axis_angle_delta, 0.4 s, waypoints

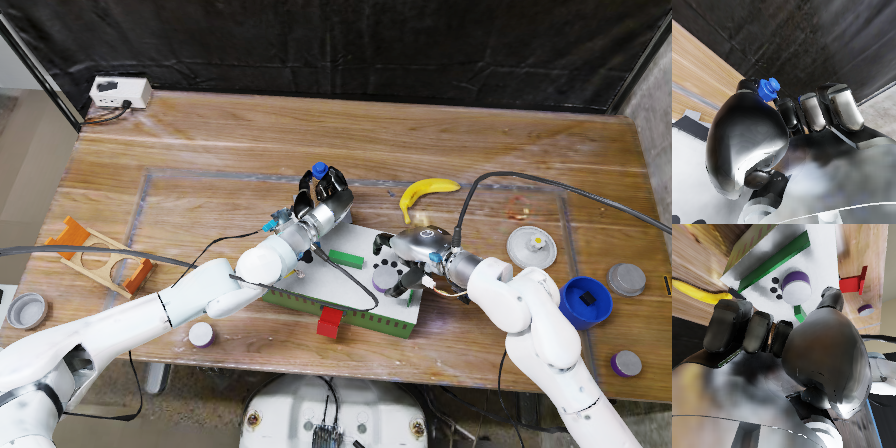R 453 -87 183, -8 33 -94, -97 -25 0, 72, tips -36 -121 242, -34 -206 242, -7 -144 142, 13 -146 137, 32 -150 128. L 667 54 188, 96 27 -7, 27 -96 3, 30, tips -33 150 231, -35 192 234, -12 153 144, 5 159 133, 24 162 123. Camera 111 -8 1038, 46 2 -89, 5 -100 0

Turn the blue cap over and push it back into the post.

right position: 0.0 0.0 0.0; rotation: -0.43 0.40 0.81 0.1; gripper: 7.4; thumb: 0.0 0.0 0.0; index: 0.0 0.1 0.0
left position: 0.0 0.0 -0.5; rotation: 0.24 0.96 -0.17 0.2; gripper: 0.0
